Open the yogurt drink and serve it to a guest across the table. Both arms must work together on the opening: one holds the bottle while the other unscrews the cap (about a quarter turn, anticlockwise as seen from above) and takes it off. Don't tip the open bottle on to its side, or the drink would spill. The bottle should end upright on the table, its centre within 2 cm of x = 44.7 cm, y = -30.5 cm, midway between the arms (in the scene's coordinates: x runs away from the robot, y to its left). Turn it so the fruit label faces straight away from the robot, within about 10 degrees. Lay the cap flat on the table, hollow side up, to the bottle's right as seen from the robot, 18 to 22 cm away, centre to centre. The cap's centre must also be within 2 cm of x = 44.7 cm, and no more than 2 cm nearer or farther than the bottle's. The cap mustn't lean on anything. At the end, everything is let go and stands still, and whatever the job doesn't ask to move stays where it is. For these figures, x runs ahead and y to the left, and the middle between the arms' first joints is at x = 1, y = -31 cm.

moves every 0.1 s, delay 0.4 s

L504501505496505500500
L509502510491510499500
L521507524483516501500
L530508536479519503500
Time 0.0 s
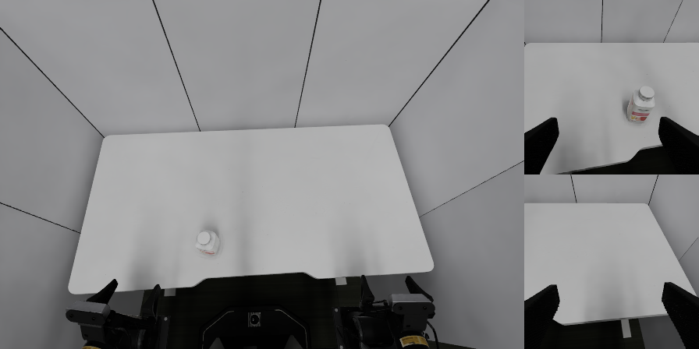C564 R583669265505552585600494498101 L435668260514549586599491489101

L528512537480515505461
L531509532488512505461
L538514536490509507476
L543522543492505511495
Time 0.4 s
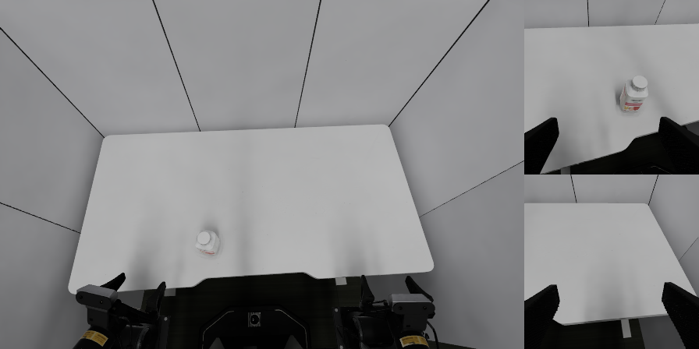C564 R583669265505552585600494498101 L438672264523562575597489479101

L548529547492504513500
L542528537494503510500
L534523528497503508500
L522513517499502504500
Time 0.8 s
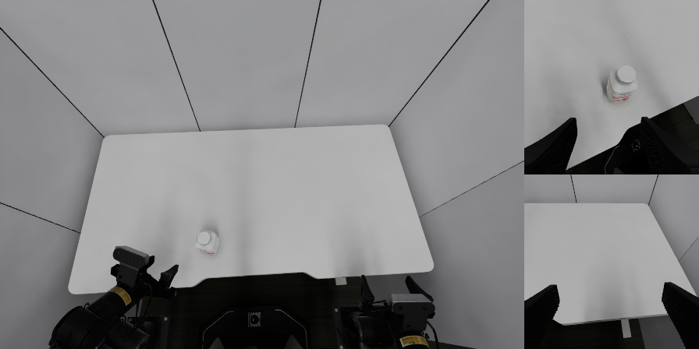C564 R583669265505552585600494498101 L448678275528578556594491466063

L512503509
L507498505
L506497504
L505497503
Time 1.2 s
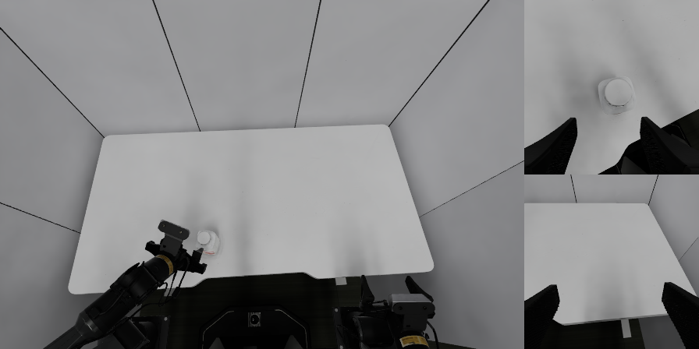C564 R583669265505552585600494498101 L459689286519586547593500463063

L505497503
L505497503
L505497503
L505497503
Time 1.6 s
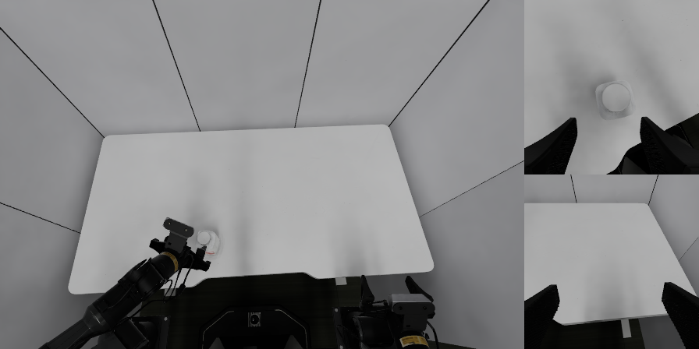C564 R583669265505552585600494498101 L461689287518586547593500463063

L505497503
L504498502
L502499502
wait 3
L501502501
L502503502
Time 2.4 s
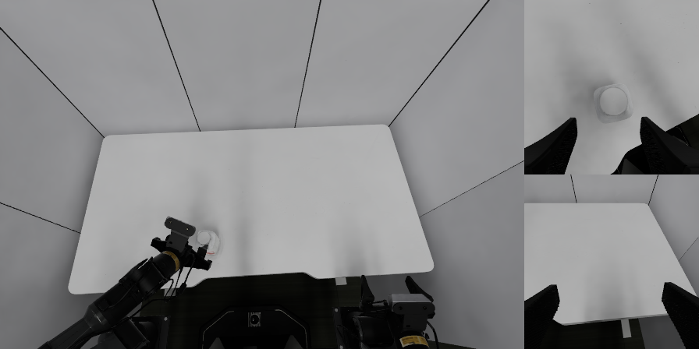C564 R583669265505552585600494498101 L462689288519586548593500463063

L504508505
L505512508
L506516510
L506519510
L505520509
L503520509
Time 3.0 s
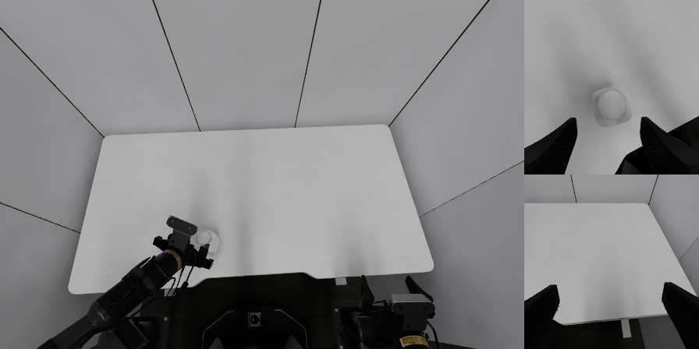C564 R583669265505552585600494498101 L463690289520586548593500462063

L501516506
L499512504
L498508501
L496506499
